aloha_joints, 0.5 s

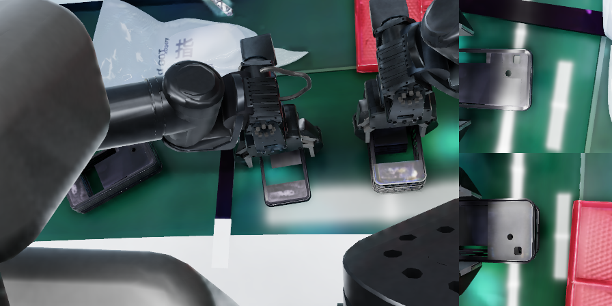R joints -43 -46 70 -83 -119 54 -55, 368 -234 48, 0 0 -100, 10 -99 0, 73. L joints -45 7 -87 -66 133 13 70, 344 -61 9, -1 0 -100, 18 -98 0, 94. Camera 4 -192 879, 36 23 -91, 8 -97 -21
[-0.781, 0.115, -1.519, -1.152, 2.322, 0.225, 1.222, 0.88, -0.752, -0.794, 1.214, -1.446, -2.080, 0.950, -0.962, 0.68]

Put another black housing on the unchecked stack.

[-0.780, 0.113, -1.518, -1.145, 2.320, 0.224, 1.219, 0.57, -0.752, -0.793, 1.215, -1.444, -2.078, 0.952, -0.961, 0.88]
